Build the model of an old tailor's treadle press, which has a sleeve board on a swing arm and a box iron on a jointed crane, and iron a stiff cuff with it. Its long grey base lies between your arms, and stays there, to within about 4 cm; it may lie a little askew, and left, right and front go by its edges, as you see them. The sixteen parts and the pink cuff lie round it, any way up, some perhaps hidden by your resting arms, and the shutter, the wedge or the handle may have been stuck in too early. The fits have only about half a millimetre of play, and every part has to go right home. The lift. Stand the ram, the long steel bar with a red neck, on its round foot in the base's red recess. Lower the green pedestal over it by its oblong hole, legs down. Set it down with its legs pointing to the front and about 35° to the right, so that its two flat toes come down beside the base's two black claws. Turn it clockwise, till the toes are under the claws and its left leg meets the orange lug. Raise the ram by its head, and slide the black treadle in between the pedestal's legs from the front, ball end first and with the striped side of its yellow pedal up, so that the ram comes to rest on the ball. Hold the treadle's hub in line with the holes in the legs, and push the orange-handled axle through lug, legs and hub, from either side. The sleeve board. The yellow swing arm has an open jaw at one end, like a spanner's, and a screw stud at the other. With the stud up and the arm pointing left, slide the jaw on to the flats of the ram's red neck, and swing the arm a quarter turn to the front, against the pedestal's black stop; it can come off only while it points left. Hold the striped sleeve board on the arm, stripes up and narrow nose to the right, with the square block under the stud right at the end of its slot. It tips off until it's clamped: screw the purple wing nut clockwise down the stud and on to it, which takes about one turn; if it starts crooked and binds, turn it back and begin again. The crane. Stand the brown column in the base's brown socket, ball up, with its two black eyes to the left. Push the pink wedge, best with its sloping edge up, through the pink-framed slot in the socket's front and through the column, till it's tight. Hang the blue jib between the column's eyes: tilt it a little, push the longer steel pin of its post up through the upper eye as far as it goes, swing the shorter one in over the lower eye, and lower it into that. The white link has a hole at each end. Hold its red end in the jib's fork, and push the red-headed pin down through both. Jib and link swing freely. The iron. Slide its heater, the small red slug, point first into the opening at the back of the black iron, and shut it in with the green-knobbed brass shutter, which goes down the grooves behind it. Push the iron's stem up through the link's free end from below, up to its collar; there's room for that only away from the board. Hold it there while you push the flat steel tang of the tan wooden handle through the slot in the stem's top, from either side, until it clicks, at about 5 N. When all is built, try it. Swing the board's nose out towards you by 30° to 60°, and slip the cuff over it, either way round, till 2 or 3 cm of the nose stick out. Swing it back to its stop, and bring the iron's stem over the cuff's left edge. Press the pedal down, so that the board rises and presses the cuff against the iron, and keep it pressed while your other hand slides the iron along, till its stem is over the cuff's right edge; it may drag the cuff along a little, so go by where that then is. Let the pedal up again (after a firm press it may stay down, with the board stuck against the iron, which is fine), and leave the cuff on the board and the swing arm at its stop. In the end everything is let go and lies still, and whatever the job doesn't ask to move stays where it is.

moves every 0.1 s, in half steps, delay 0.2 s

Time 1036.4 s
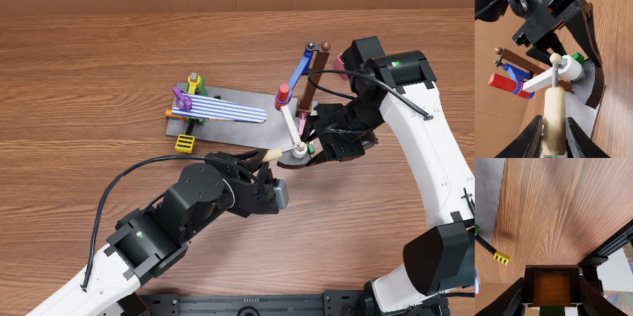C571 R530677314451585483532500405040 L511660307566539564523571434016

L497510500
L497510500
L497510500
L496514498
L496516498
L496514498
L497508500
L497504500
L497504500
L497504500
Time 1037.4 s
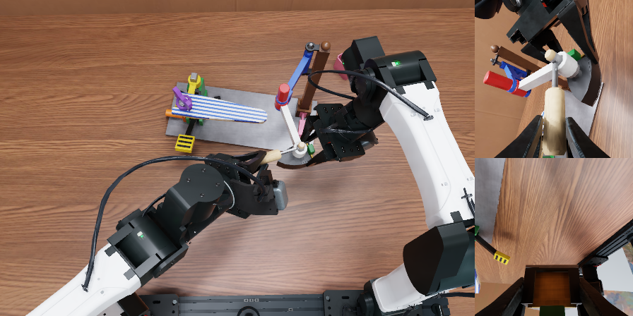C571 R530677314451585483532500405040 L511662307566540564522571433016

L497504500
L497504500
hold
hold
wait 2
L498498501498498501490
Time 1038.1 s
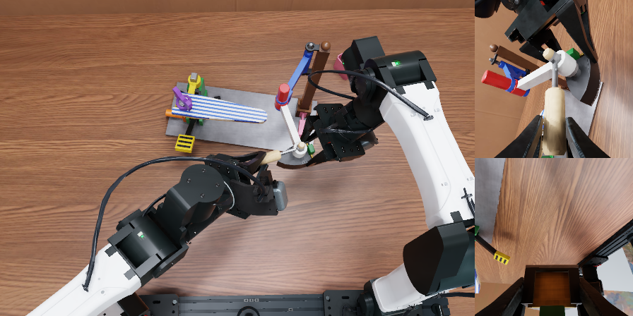C571 R530677314451585483532500405040 L511662307566540564522571433016

L500498503
L503498503
L504498505
L504498505
L507498505
L507498505
L508498506
L510498505
L510498505
L508498506
L508496506
L507498505
L507496505
L507496505
L507496505
L507496505
L507496505
L505496503
L504496502
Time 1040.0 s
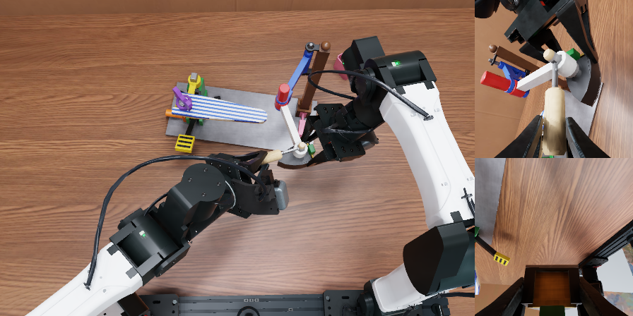C571 R530677314451586484532500405040 L511662307566540564522571433016

L500500500
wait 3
L502498499
L503498497499500496490
L504498499
L504498499
L506498500
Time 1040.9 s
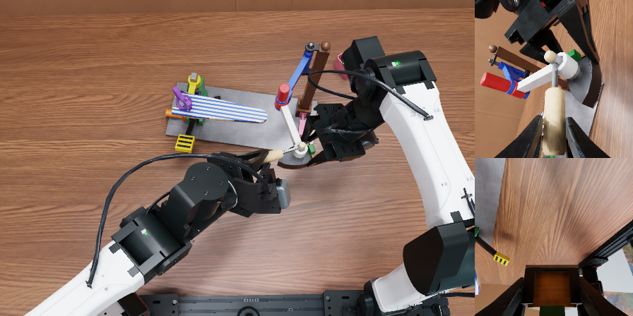C571 R530677314451586484532500405040 L512662308565541564522571433016

L506500500
L507500499
L507500499
L506500500
L504500502
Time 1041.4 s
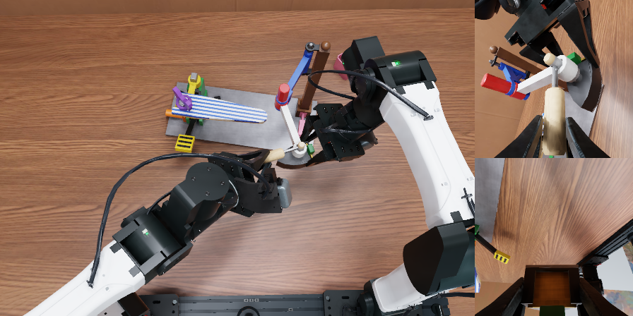C571 R530677314450585483532500405040 L512662308566540564523570433016

L504500502
hold
hold
hold
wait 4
R495496497500498503490 L506492498503504497490
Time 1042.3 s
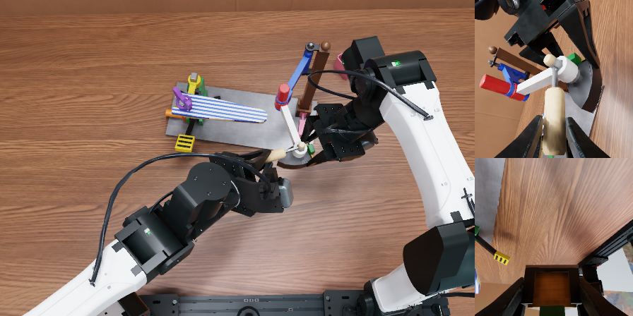C571 R530677314451585483532500405040 L513662308566540564523570433016

R489494494498498507490 L512484495502508496490
R484492490497498508490 L517478493505510493490
R478490487496496511490 L522472492505512490490
R474488486495496512490 L529470491506514489490
R473486484495496512490 L533466489506514489490
R478490487496496511490 L528468489505512490490
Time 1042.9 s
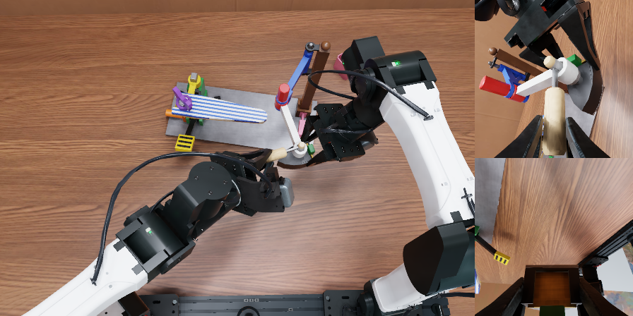C571 R529676314449584483532500405040 L514662308567539563523570433016

R484492490497498508490 L529470491503512492490
R488492492498498507490 L529472491503510492490
R486492491497498508490 L533472492503510492490
R482492489497498508490 L534470494505510490490
R479490489496496511490 L533470492505510490490
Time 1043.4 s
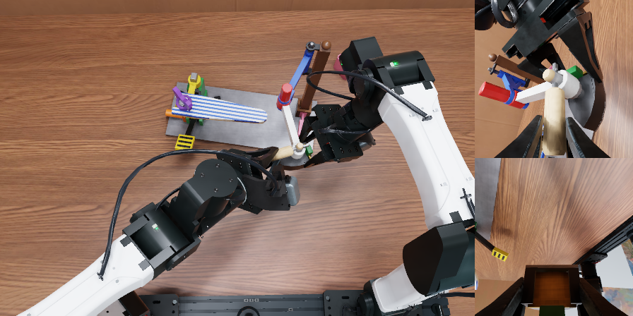C571 R529676313449584482533500405040 L516662309567539563523570433016

R475490487496496511490 L529468491505510490490
R473488487496496511490 L525468489505510490490
R471488485495496512490 L525468489505512490490
R471488485495496512490 L525468489505512490490
R471488485495496512490 L525468489504512489490
